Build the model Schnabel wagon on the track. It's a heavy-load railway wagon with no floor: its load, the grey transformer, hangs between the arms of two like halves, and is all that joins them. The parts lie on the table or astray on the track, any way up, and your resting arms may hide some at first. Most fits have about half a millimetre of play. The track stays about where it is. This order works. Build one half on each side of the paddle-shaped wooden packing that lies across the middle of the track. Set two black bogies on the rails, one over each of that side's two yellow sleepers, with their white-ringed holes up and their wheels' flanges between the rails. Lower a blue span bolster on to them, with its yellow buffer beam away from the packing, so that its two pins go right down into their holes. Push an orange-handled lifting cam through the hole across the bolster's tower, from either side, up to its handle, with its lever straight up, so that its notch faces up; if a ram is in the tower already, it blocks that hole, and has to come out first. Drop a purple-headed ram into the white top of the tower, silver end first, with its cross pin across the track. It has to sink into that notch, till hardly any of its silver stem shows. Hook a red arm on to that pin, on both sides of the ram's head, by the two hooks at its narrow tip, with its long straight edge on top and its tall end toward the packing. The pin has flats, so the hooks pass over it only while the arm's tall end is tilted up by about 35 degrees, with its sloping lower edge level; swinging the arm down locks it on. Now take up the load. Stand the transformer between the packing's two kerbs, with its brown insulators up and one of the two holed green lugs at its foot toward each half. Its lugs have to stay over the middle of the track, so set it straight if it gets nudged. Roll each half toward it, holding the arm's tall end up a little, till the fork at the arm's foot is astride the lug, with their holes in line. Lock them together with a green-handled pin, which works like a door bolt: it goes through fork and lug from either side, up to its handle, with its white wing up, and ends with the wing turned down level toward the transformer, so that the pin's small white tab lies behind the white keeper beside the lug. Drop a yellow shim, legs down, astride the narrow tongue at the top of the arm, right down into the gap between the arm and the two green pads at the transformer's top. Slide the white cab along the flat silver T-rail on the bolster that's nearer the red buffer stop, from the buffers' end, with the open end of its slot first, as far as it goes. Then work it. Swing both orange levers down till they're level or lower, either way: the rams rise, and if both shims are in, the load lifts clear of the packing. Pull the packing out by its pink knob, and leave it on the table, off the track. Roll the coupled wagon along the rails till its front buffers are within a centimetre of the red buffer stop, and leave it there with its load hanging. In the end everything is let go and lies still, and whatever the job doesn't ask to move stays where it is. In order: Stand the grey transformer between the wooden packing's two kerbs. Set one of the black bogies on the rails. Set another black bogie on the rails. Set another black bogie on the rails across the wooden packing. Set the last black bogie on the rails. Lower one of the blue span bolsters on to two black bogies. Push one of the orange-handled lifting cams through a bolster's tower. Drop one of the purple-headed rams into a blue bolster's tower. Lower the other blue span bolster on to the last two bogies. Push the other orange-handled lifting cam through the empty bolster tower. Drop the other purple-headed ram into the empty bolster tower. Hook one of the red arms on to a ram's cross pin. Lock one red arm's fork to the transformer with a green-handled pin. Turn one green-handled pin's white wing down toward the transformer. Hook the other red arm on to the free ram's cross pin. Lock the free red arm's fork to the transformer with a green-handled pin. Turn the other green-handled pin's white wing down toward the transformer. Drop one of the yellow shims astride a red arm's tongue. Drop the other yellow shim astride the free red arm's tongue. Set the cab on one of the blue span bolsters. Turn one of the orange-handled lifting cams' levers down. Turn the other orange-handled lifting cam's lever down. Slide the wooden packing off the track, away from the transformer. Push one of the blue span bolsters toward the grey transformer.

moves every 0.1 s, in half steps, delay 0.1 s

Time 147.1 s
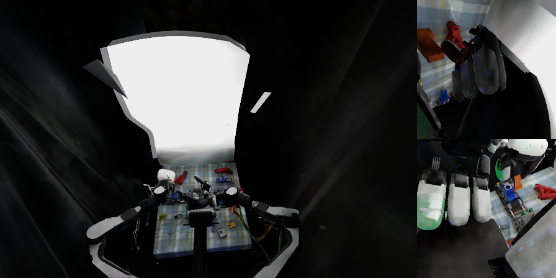C550 R466735375444506583577465554091 L434774393533594502495500600030

L502500499500500500505
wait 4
L500470500
L501440502
L484444481503498496506
L463468458504496494506
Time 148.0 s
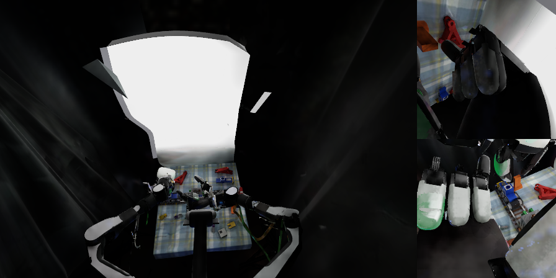C550 R466735375444506583577465554091 L434766392533594502496499600031

L457490450500496496505
L456498444502490495514
L463502434504486494513
L464506424504486494511
L474510421504482489517
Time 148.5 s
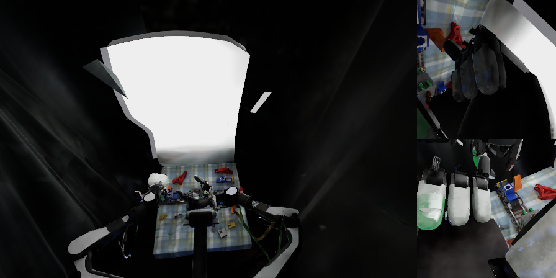C550 R466735375444506583577465554091 L427766379540591508487497599039

L484514419504478487515
L489514434503484492512
L505522439503486492517
L524530441504482487515
L524532445502486490512
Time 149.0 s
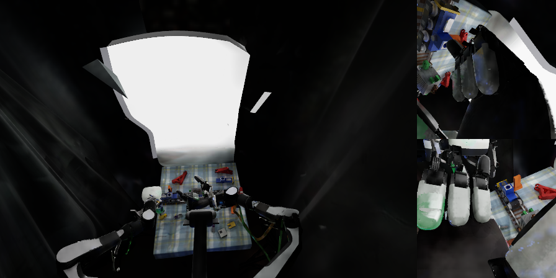C550 R466735375444506583577465554091 L427769364550584521469494595054

L537540457499490494509
L547544468501490493507
L552548470501490493505
L539536476500496496505
L534532488
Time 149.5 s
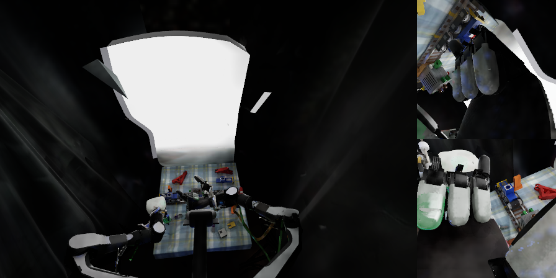C550 R466735375444506583577465554091 L436778357553580527460496592059

L528530497499498498500
L527528500
L522524500
L518520500
L513518500500498500500
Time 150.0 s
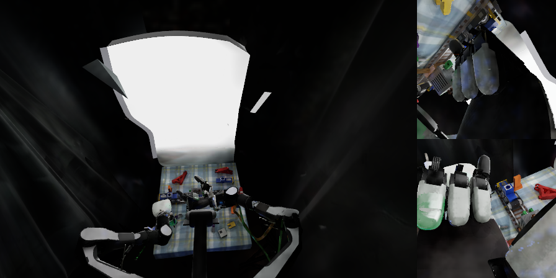C550 R466735375444506583577465554091 L442783357554580528459496591060

L512516501
L513516500
L513514500
L511512499
L504508500
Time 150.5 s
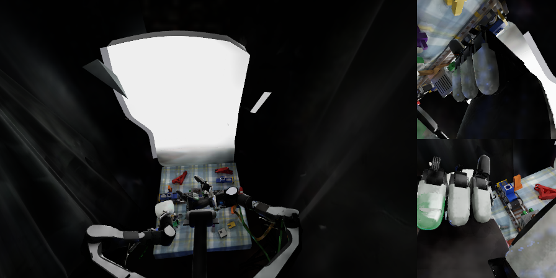C550 R466735375444506583577465554091 L444786357554579528458496591060

L500504500
hold
hold
hold
L473476487492502511515
L450450471484506521515
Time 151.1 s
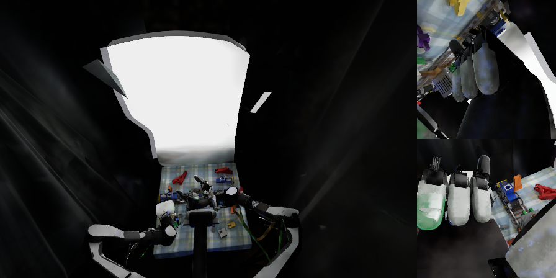C550 R466735375444506583577465554091 L443786356551582525460497591063

L435428472483506524529
L428424476485504523525
L428426476487502522521
L428426476485502523513
L457452486492500511509
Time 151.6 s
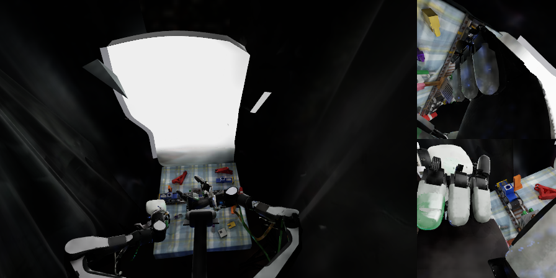C550 R466735375444506583577465554091 L426771348529596506466504594087

L487476500502496499507
L500494500502500499505
L502498499502500499505
hold
hold
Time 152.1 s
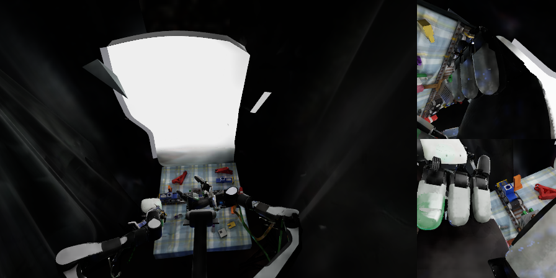C550 R466735375444506583577465554091 L424768348529595507465503593089

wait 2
R495500494490506498500 L495470498
R488500486481510498500 L488442499
R487496478481510498500 L487430504
R490496480479512499496 L476430505504496496500
R495498489477516498500 L466432504503494496500
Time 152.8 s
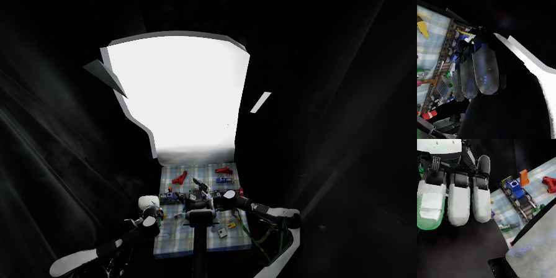C550 R463736373451519585580471553091 L421757347528596505467504594089

R495500489479514499500 L463438507504492496500
R493498490481514498500 L453448505504494496500
R493500490478516500500 L441454503502496495500
R493498490482514500500 L441464503504494494500
R491500487480514501494 L436478501504494494500
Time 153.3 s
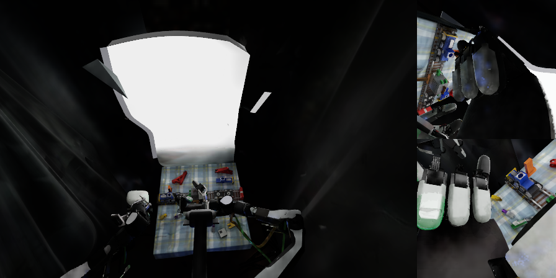C550 R461736371462536585586480547091 L410744348527596507466503594090

R491502487479516502494 L428488498502496495500
R489500487480514501500 L429494497502494495500
R489504487476516501500 L456498497502492495500
R489504487472520503500 L486502498502494495500
R485504483471522505495
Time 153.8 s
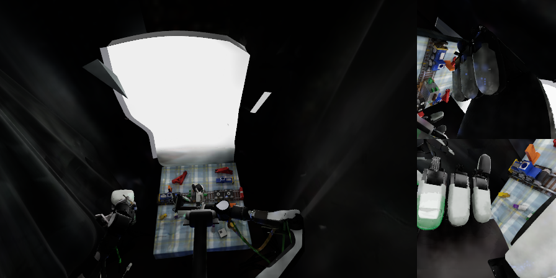C550 R460738370476555580593490535086 L398743347528596508463503593090

R482504482471520505495
R485510483468522507494
R486508485470522506500
R486510485470522508495
R484510486472522507500
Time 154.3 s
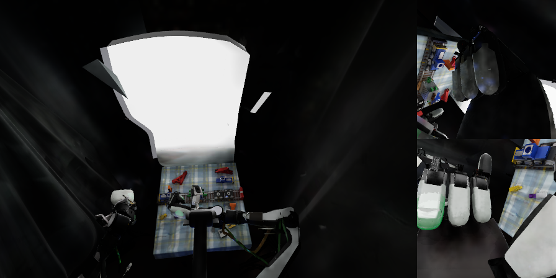C550 R458742367487575565599503516080 L398743347529595508464503593090

R484508486477522507495
R484512486471524510500
R485514487473524509495
R487516491475526508500
R487518491474526511500
